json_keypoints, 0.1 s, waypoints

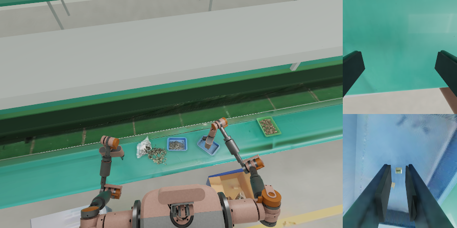R 521 -287 19, 1 -1 -100, 87 -50 1, 15. L 446 409 87, -2 0 -100, -1 -100 0, 78. Camera -81 31 1386, 56 -3 -83, -9 -100 -2
{"right": {"points": [520.1, -286.4, 139.0, 506.3, -278.7, 18.8, 536.2, -295.9, 19.2]}, "left": {"points": [448.9, 409.0, 206.8, 445.7, 360.3, 86.7, 446.7, 458.3, 86.9]}}

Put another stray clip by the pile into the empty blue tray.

{"right": {"points": [519.5, -286.7, 139.2, 501.8, -274.9, 19.1, 540.2, -296.7, 19.4]}, "left": {"points": [449.0, 408.9, 207.0, 445.7, 360.2, 86.9, 446.8, 458.2, 87.1]}}
